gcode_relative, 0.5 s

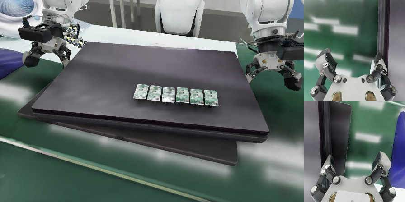R 581 -298 33, 68 -1 -74, 13 -98 13, 119. L 478 374 28, 64 22 -74, 17 -98 -14, 119. Camera 955 150 364, -70 -19 -68, -27 96 1

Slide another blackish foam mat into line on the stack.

T1 G91 G1 X-7.8 Y-13.2 Z0.3 A0.0 B-0.2 C-2.4 S120.2
T2 G91 G1 X21.2 Y-9.9 Z-0.2 A0.0 B0.2 C-2.4 S120.2
